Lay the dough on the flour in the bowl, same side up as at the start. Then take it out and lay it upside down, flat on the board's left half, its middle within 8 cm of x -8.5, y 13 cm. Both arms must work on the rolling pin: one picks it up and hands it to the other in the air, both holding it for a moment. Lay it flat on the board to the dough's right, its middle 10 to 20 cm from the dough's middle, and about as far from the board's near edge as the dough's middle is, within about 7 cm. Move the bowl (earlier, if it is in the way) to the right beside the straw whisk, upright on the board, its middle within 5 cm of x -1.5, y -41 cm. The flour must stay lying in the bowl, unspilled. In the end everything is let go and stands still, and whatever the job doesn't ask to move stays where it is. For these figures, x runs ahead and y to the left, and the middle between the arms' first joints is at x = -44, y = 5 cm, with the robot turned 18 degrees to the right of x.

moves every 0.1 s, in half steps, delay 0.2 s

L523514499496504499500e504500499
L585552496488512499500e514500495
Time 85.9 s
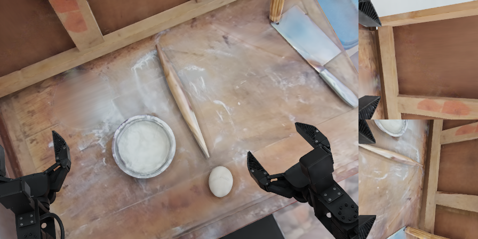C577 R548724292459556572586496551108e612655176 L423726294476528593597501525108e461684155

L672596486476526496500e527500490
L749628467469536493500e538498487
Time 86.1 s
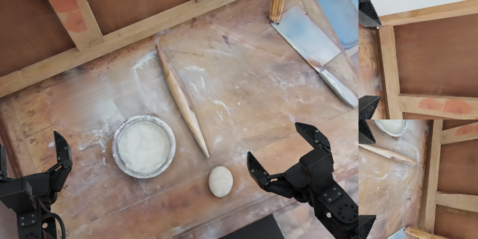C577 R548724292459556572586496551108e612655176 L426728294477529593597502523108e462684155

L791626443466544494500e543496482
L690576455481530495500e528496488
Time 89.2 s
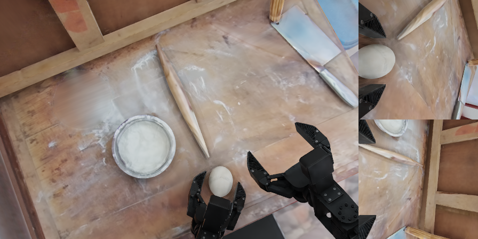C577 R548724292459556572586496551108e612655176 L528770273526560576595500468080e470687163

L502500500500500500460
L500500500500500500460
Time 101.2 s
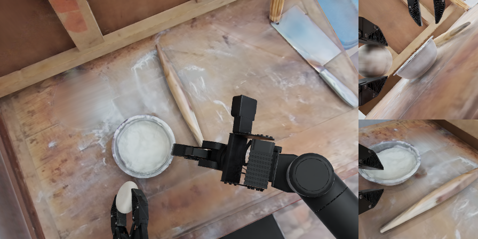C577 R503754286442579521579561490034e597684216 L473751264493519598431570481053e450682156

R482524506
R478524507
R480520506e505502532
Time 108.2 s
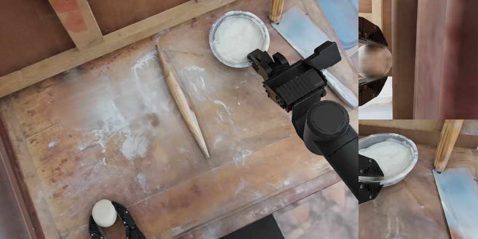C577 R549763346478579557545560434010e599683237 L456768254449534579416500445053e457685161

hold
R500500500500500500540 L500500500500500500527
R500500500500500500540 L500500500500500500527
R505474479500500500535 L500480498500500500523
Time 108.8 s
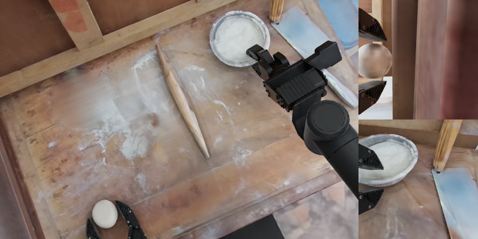C577 R550762345478579557545560434039e600683236 L456767254448534578417499445073e456685161

R493432445508476483500 L511428497510494484500
R475446451511470480500 L512434493511492480500
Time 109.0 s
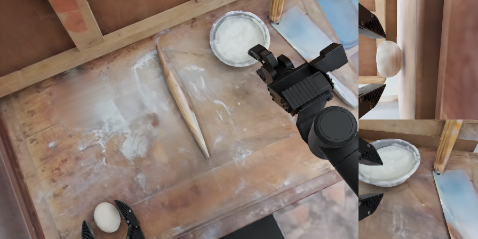C577 R551756341478579557547560435049e604682232 L455762254448534578417500444079e452683158

R469462458509468478500 L510442492513492479500
R459478464509466480500 L516466500507490473500
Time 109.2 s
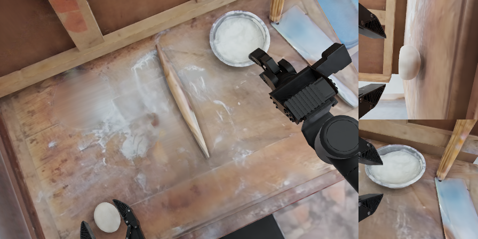C577 R550749336479578558556559442050e608680230 L456755254448534578419507442079e449681155

R458486469511466480500 L526488510498490467500
R454500468511468480500 L532490520496492464500
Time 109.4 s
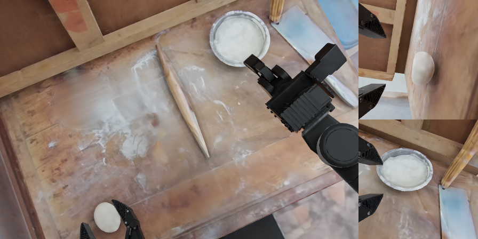C577 R547746333478578558567555451050e612678229 L457750253448536578422516440079e448680153

R450506467509468480500 L532490520498492465500
R447512471509468480500 L532492520498490467500
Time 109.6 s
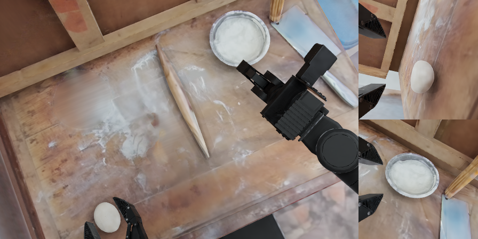C577 R543745330477577559576552461050e613677231 L459749255450543575427525437079e447680152

R446514475511468478500 L532492520496490466500
R444520474511466478500 L532490522496490464500
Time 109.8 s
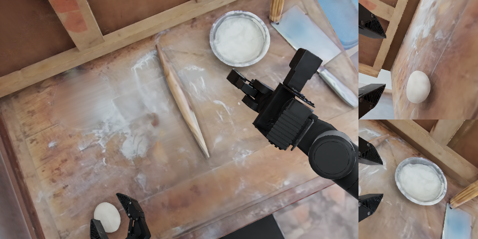C577 R538746327477577559584547472050e613677232 L462749256453550573433533434079e447679152

R444524474509466480500 L529490524498490467500
R446522477509468480500e478510515 L526492521497492470500
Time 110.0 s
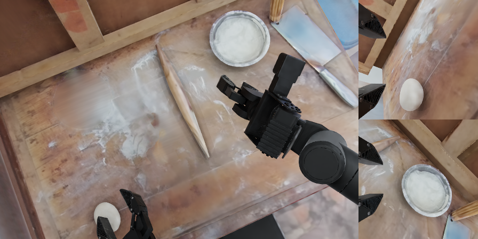C577 R533748324476577560590541484050e612677234 L465748258457558569440540430079e447680152

R446522477511468480500e474512514 L524492520499494471500
R444522474511470482500 L521492517500494475500
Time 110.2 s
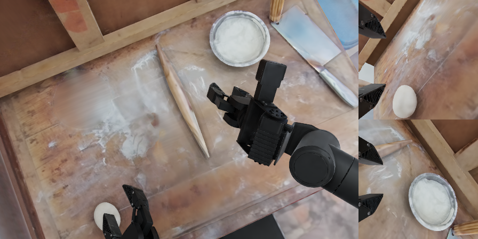C577 R528751322475576560594533496050e611678236 L468748260462564567448545428079e447680153

R446522475509470480500 L515494514498494481500
R463510483505482489500 L512496509498496489500
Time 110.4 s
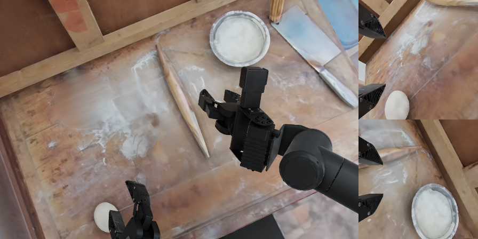C577 R523753320474576560596526508050e608679238 L470748262467568566454549426079e447680154

R470508489504484491500 L508496508500496490500
R472512489507482489500 L511500507499496487500
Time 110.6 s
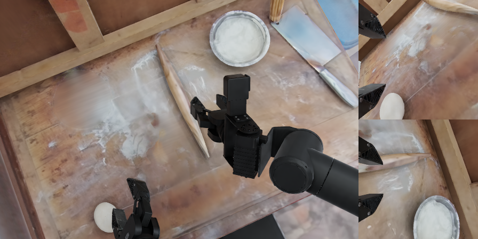C577 R519755317474576560596520518050e606680240 L471747263470570564459551425079e447680154

R474508488504486493500 L509498506500498492500
R476506488501490494500 L505496505
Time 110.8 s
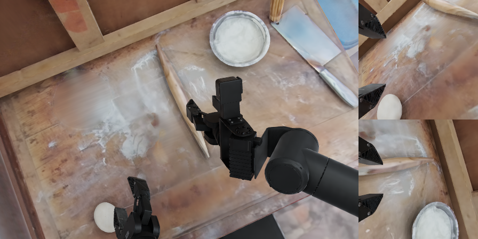C577 R517756317473576560596515523050e605680241 L472747263472572564462552424079e448681154

R478506491504488493500
R480506491503490495500
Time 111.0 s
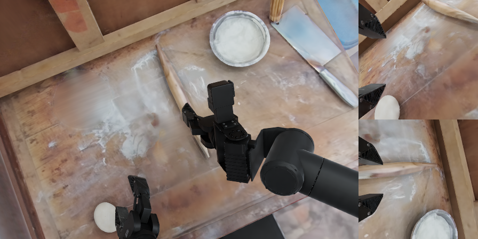C577 R515757315473576559595513528050e604680242 L473747264473572563463553424079e448681155

R481506491503492495500
R481504493503492495500
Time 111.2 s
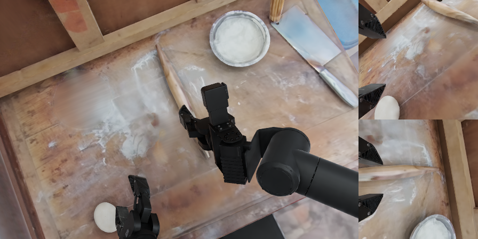C577 R513758315473576559595510531050e603681243 L473747264473572563463553424079e448681155

R483504492501492496500
R485504494501492496500
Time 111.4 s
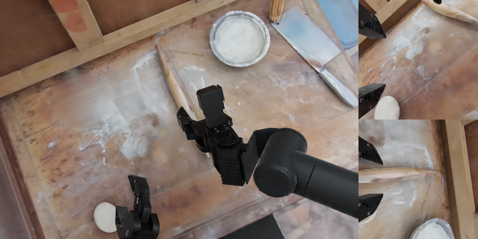C577 R511758314472576560594507534050e602681243 L473747264473572563463553424079e448681155

R485504494503492495500
R487502495503494497500
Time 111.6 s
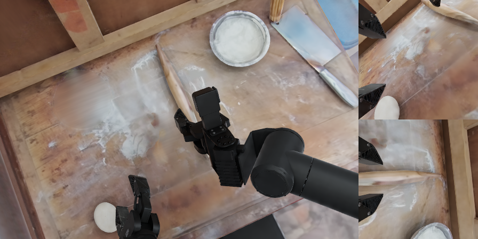C577 R510759313472576559593506536050e601681244 L473747264473572564463553424079e448681155

R491502496
R496500499
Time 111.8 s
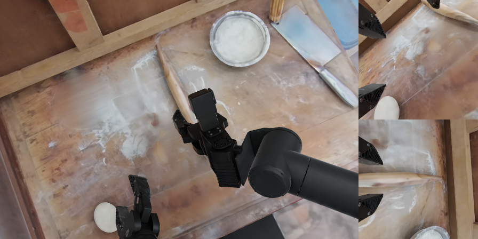C577 R509759313472576559592504539050e600681245 L473747264473572564463553424079e448681155

R497498497
R497498497
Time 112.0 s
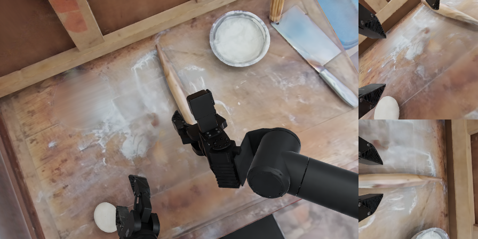C577 R509759313472576559592503539050e600681245 L473747264473572564463553424079e448681155

R497498497
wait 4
R494514507
R490526514
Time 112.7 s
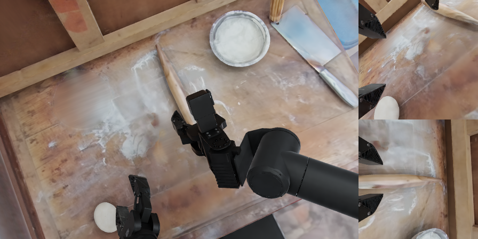C577 R509759313472575559592503539050e600681245 L473747264473572564463553424079e448681155

R491530519
R494524517
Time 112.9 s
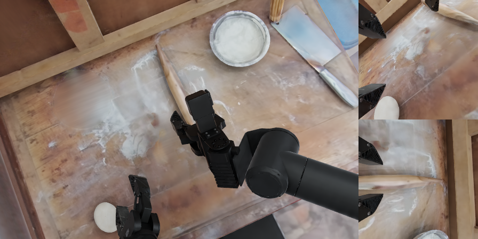C577 R508761313472576559592503540050e599682245 L473747264473572564463553424079e448681155

R495514511
R496512509
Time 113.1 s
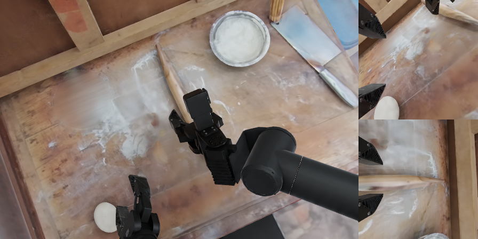C577 R507764315472576559592503540050e597682245 L473747264473572564463553424079e448681155

R495512511
R498510510
